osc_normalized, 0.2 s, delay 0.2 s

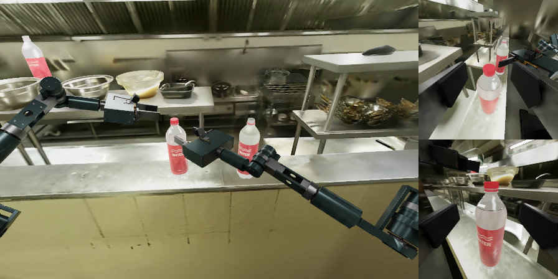R 722 79 234, 69 72 0, 72 -69 0, 80. L 759 192 310, 30 -91 -27, -95 -32 0, 56. Base. Head 0 31. Camera 98 0 592, 86 0 -52, -1 -100 -1

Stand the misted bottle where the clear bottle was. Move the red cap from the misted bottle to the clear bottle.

[-0.005, -0.008, -0.003, 0.000, 0.000, 0.000, -1.00, -0.001, -0.003, -0.004, 0.000, 0.000, 0.000, -0.40, 0.000, 0.000, 0.000, 0.000, 0.000]
